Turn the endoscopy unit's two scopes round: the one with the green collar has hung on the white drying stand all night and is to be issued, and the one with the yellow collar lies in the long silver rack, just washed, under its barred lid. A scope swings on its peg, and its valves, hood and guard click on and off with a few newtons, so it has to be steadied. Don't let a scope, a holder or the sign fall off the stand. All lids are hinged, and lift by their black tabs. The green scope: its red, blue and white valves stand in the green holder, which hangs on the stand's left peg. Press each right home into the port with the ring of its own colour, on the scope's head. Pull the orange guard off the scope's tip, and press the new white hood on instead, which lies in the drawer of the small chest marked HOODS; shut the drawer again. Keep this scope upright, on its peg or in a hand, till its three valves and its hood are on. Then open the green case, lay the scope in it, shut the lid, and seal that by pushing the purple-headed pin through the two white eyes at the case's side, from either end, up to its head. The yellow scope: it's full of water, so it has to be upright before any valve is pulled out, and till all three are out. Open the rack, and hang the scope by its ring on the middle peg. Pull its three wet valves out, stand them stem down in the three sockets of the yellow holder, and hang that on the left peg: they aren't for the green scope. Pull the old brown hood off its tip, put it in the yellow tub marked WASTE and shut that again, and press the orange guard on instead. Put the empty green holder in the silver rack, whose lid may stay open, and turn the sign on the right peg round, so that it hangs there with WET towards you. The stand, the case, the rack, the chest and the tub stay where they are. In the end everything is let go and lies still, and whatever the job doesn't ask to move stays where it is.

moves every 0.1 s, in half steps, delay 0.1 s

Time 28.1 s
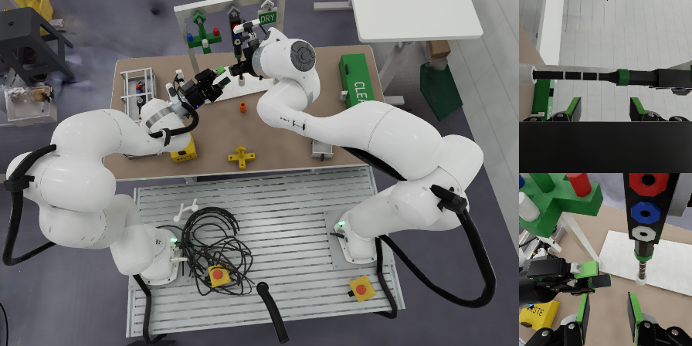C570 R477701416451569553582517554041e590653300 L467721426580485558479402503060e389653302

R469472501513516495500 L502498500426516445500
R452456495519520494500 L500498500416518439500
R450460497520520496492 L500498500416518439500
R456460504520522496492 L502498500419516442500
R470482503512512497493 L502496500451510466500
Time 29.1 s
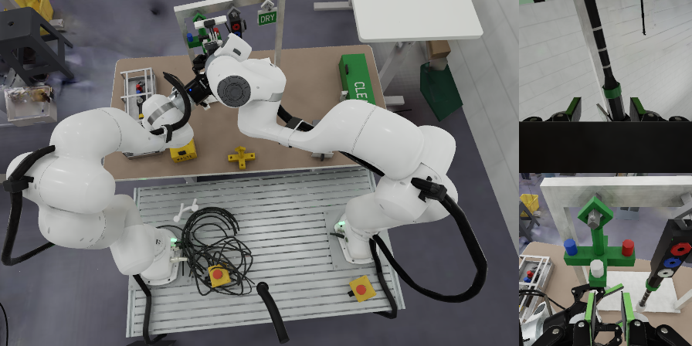C570 R459680415477551583596500527025e581654307 L469712430577481561436487576060e389653301

R484498502 L504478509490500490500
R490502500502500498500 L503486505492500492500
R489502498 L503484505492500492500
R487504499502500500500 L505484505492500492500
R488502501 L504484507492500492500
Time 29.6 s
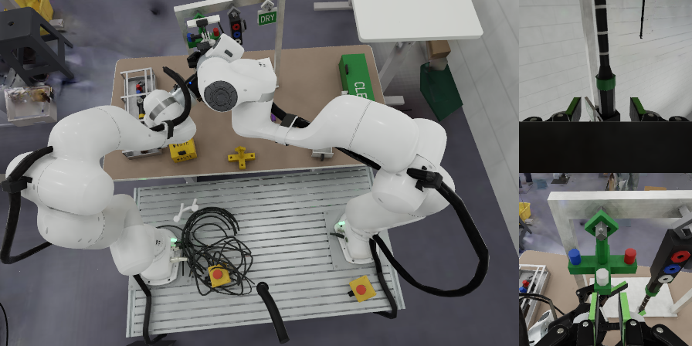C570 R458678415479549584597499525025e580655310 L470708432575480562436497577060e389653301

R490506500 L503488505495500495500
R489506498 L502494502
R492506500
R492508500
R494508499
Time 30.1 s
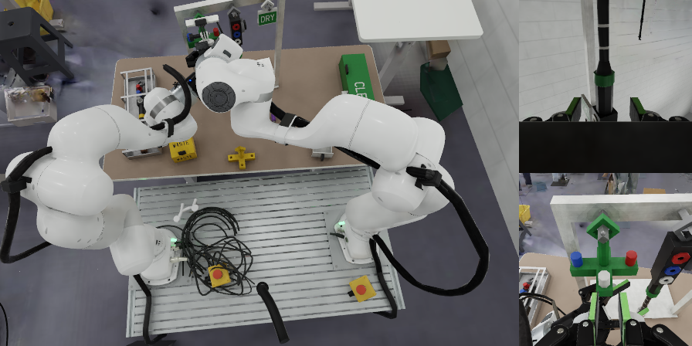C570 R458678415479549585597499524025e580655311 L470707432575480563436500577060e389653301

R494508499
R494506501
R496504501
hold
hold
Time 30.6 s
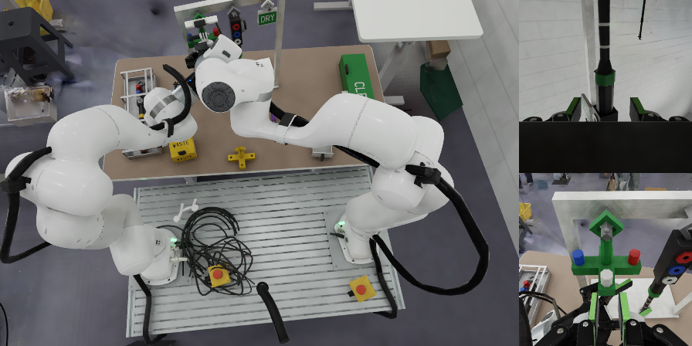C570 R457679415479549584597499525025e579655313 L470707432575480563436500577060e389653301

hold
hold
R495508515 L508498508
R491516533 L518496516
R487518544 L526494523
R488514540 L526496523
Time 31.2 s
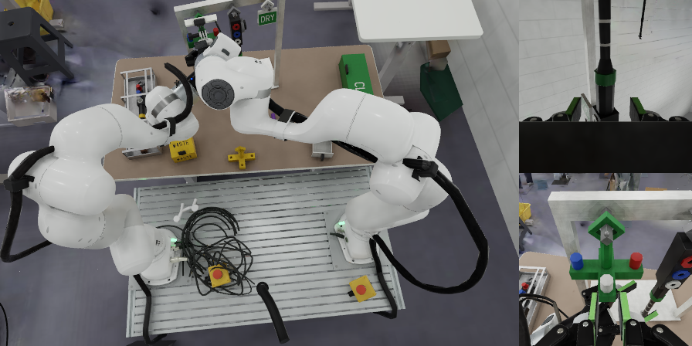C570 R456682421478549584597499525025e579656316 L473706434575480563436500577060e391653302

R490506529 L521494520
R491506525 L521496520
R495502515502502500475 L523496521
R499500506502502500475 L524496523
R500498498500500500478 L514496515500498500460
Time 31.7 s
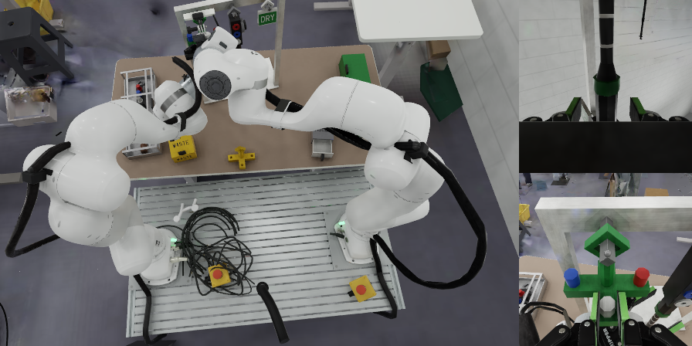C570 R454683425479549585597499525016e577658323 L479704439575480563436500577058e398654304

R502498500500500500484 L503500505500498500460
R502500502500500500484 L498502500502500500460
R500500500500500500484 L498500500502500500460
L498500500500500500463
L500502502500500502472
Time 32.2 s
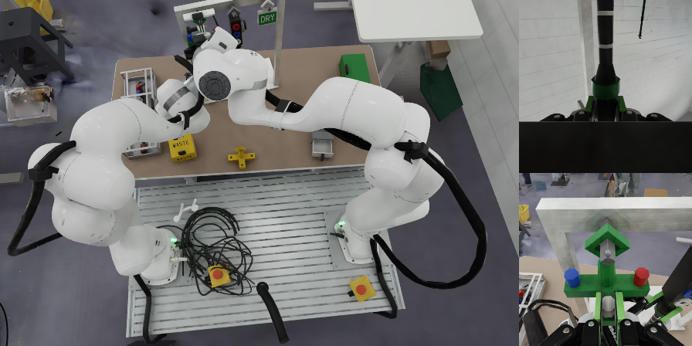C570 R454683426479549585597499525016e577658323 L479704440575479563435500576027e399654305

R500490498 L500502500500500502473
R500480500 L500502500500500500473
R500472500 L500502500500502500473
R502474500
R506484472
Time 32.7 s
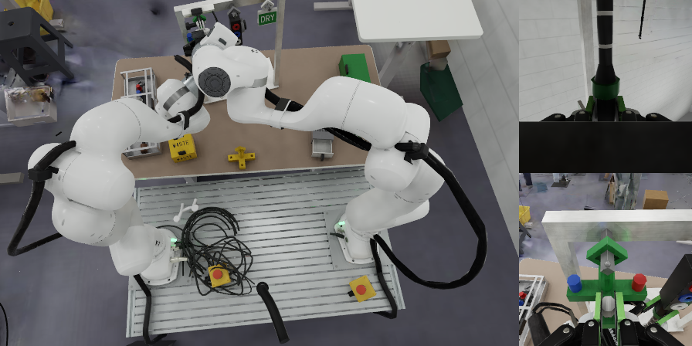C570 R454678425479549585597499525016e578657319 L479704440575479563436500577026e399654305

R515492447
R529506448494494501490
R538518471486488503490
R548530505479480505490
R549536509475476506490
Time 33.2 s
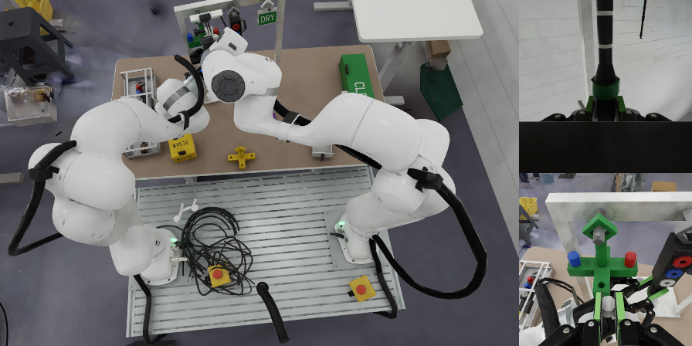C570 R461681417471556578594503533016e582654308 L479704440575479563436500577026e399654305

R554536510473474506490
R551538509473476506490
R543536507473478506490
R535530509479480505490
R528522504482484504490
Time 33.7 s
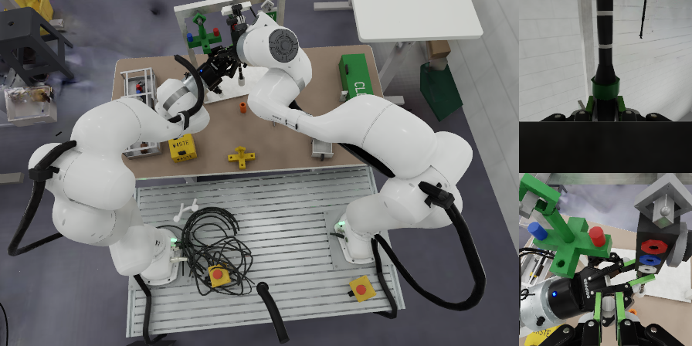C570 R475690421453570554585519549016e587653303 L479704440575479563436500577026e399654305

R514512499490492502490
R510510500492492502490
R510514500492492502490
R516516507490492502490
R509512502492494502490
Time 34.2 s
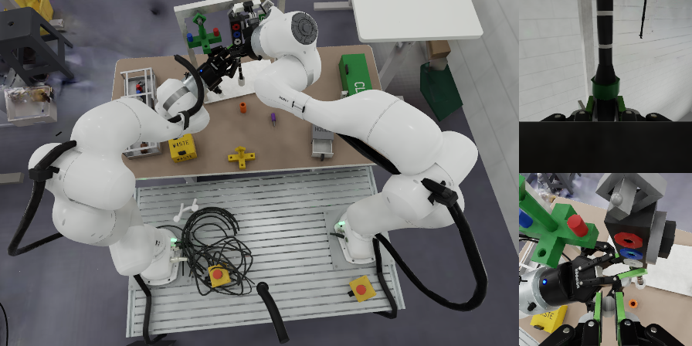C570 R479693422449572547582524552016e589653304 L479704440575479563436500577026e399654305

R506510499494494501490
R507510503494494501490
R509512502492494500490
R506510501494494499490
R500504500521462483490
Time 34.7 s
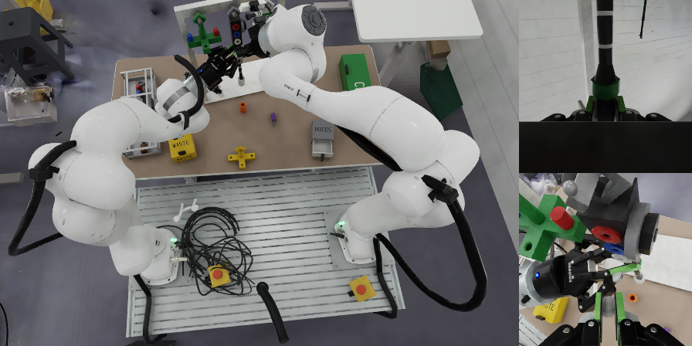C570 R481695423446574541579528554016e590653305 L479704440575479563436500577026e399654305

R496502499548430467490
R496502499555424461490
R498504500555424461490
R498504498555424461490
R500504500555424461490
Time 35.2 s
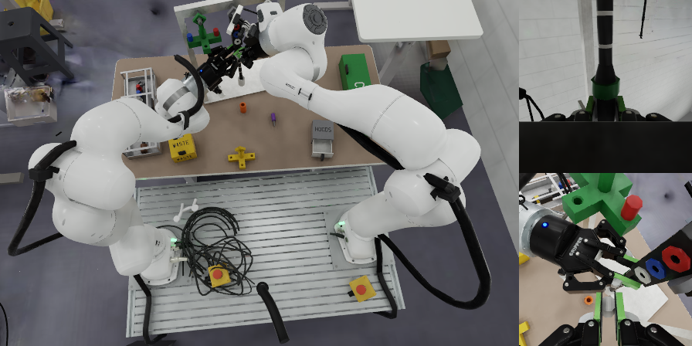C570 R481695423445574539514462591016e591653305 L479704440575479563436500577026e399654305

R498504500555424461490
R498504500553424461490
R498502500555424461490
R498502500555424461490
R498502498555424463490
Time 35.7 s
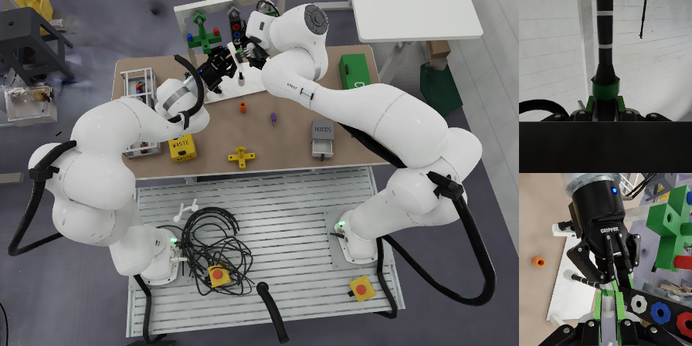C570 R481695423444574538439433542016e592653306 L479704440575479563436500577026e399654305

R500504500555426463490
R498504500555424461490
R498504498555424461490
R500502500528458479490
R500502500505492495490
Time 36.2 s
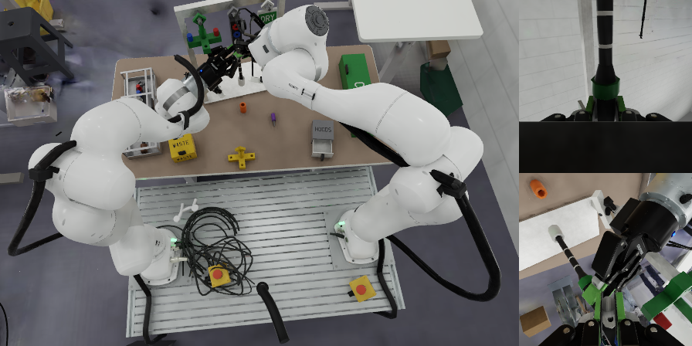C570 R482695424444574537417449477016e593653307 L479704440575479563436500577026e399654305

R495502497
R495502497
hold
hold
hold
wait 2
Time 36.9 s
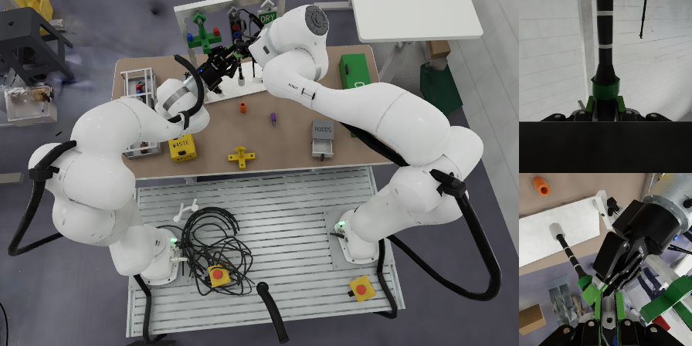C570 R481695423445575537417450477016e592653308 L479704440575479563436500577026e399654305

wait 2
R497500507
R495498513498498500490
R494498518
R494496518
R495498513
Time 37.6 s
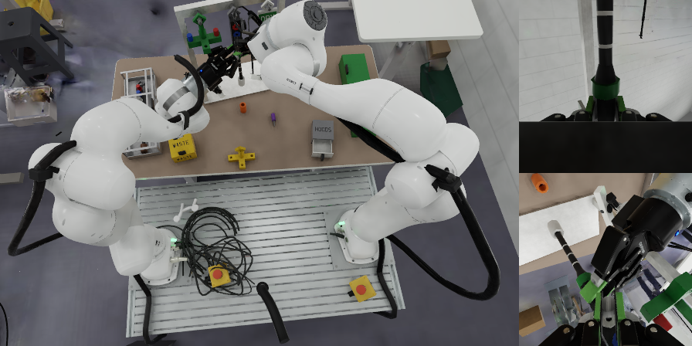C570 R480695427445575537417450477016e591653310 L479704440575479563436500577026e399654305

R495500513
R495500515
R495500515
R495498513
R497500513
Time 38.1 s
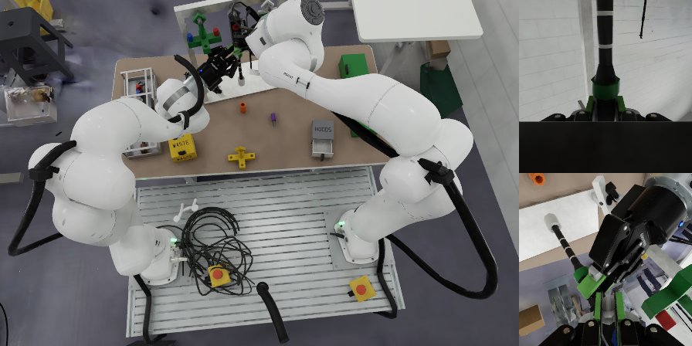C570 R479695431445575536417450477016e589654313 L479704440575479563436500577026e399654305

R498500509
R496500509
R495500513
R494500512
R497500505
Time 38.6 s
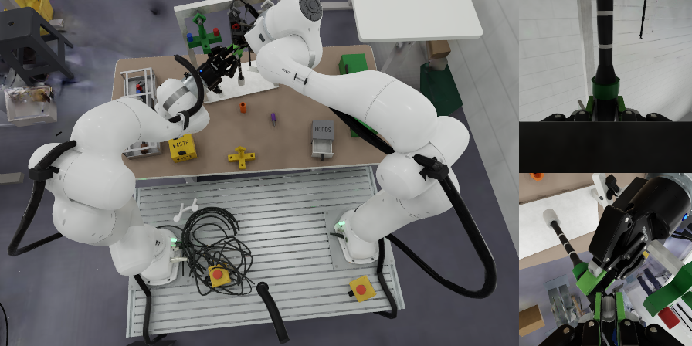C570 R478695432445575536417450477016e587654315 L479704440575479563436500577026e400654305

R499500504
R499500504
R499500504
R499500504
R499500504
R499500504
R499500504
R499500504
R499500504
R499500504
R499500504 L503502497
R499500504 L503502497
R500500500
R499502496 L503502497
R499502496500500500514 L503502497
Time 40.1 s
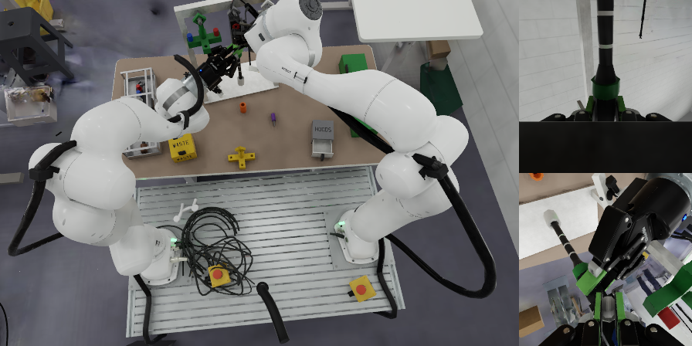C570 R478695433444575536417450476016e587654315 L479704440575479563436500577026e400654305

R499502496500500500509 L503500497
R499502496500500500509 L503502497
R499500496
R506500480
R509500465
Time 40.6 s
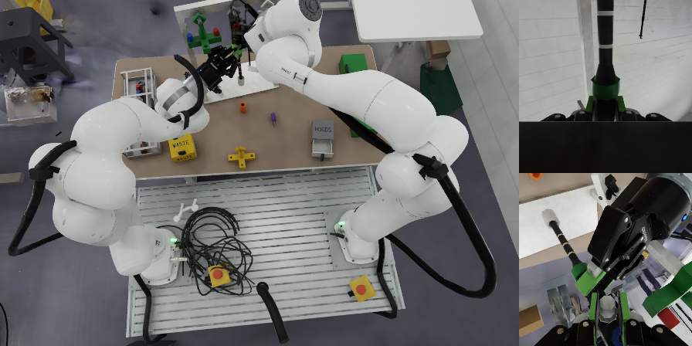C570 R478695432444575536417450476025e588654314 L479704440575479563436500577026e400654305

R513500456
R513502458
R509504477475536516500
R504502491448570534500
R500498498445576537500
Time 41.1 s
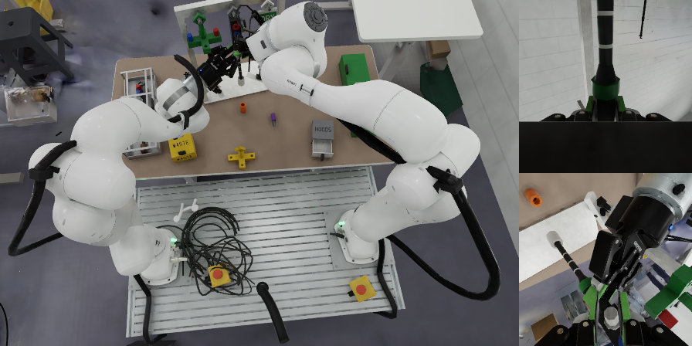C570 R480695425444574536426435517025e591653308 L479704440575479563436500577026e400654305

R498500498468544522500
R500500498466546522500
R500500498448570534500
R500500498444576535500
R499498496466546520500
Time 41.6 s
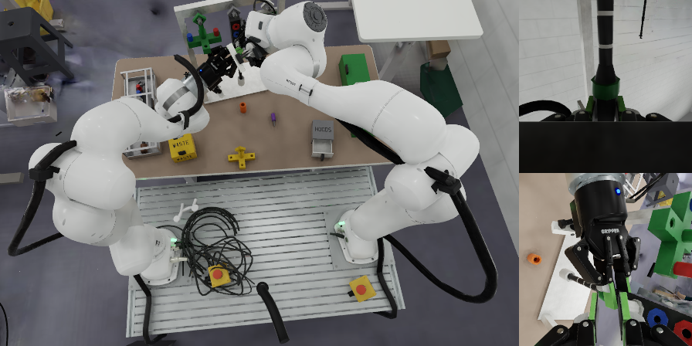C570 R480695424444574537470440574025e591653308 L479704440575479563436500577026e400654305

R502500500466548522500
R500500498448570534500
R499500496443578538500
R499500496445574537500
R502500498468544522500
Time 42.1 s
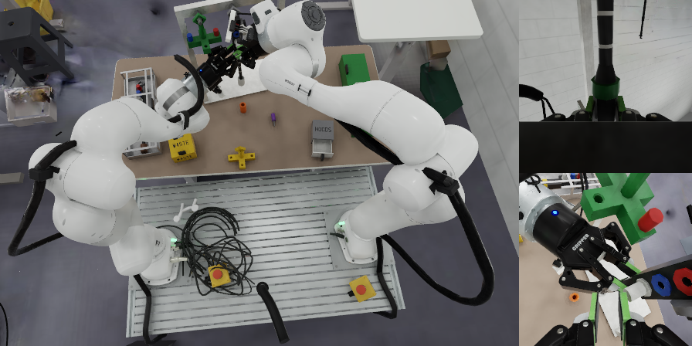C570 R480695424444574538536480591025e590653308 L479704440575479563436500577026e400654305

R499500496466546522500
R499500496448570534500
R502500498443578538500
R499500496441578538500
R483488481473552514500
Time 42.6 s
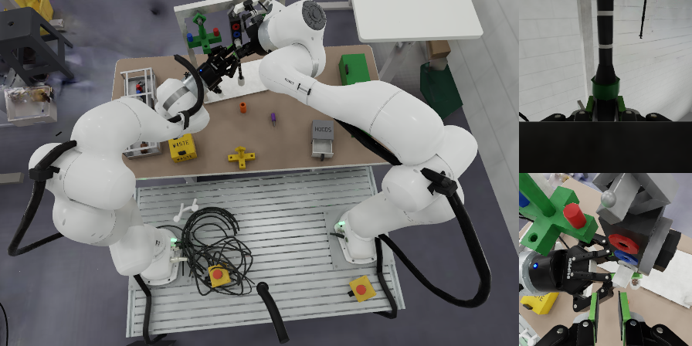C570 R480695424445574538579531553025e589653307 L479704440575479563436500577026e400654305

R468474466504526489500
R455466457514520482500
R464472467514520482500
R463476484515520486500
R455476490516520488500
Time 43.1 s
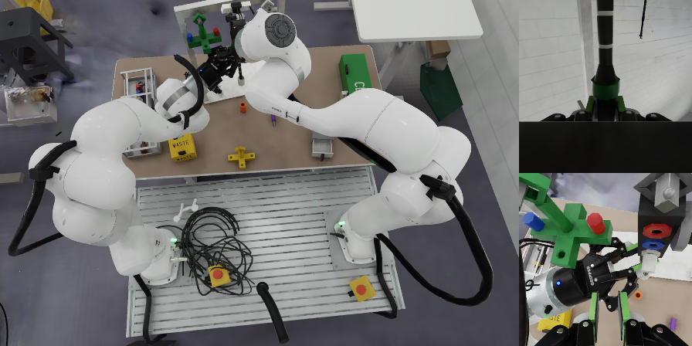C570 R470688416463575555591517538025e586654308 L479704440575479563436500577026e400654305

R451480501518518490500
R450480507521518491500
R446484514523518495500
R444484517526518496500
R446484516524516497500
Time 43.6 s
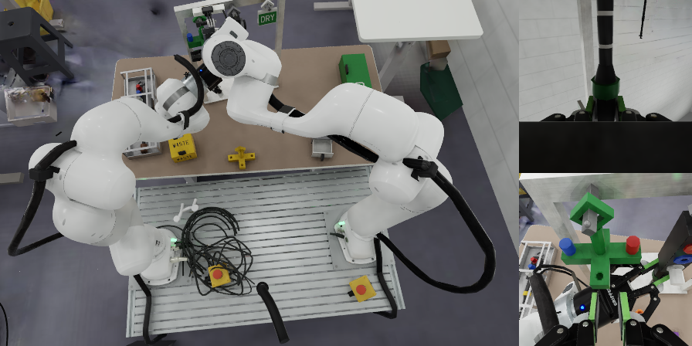C570 R456684418477564573596505526025e578656317 L479704440575479563436500577026e400654305

R456484514518514496500
R466484512514510497500
R483490506508506498500
R486494503508506500500
R486492503508506498500
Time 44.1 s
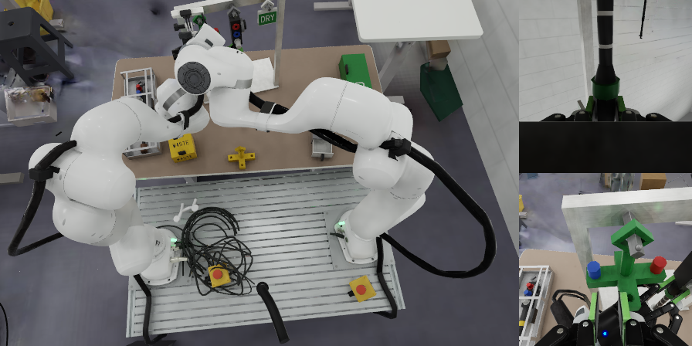C570 R448681421484556582598501518025e569661326 L479704440575479563436500577026e400654305

R480494502508506498500
R485494505506506499500
R489492507508504498500
R488494503506504499500
R488494503506504501500
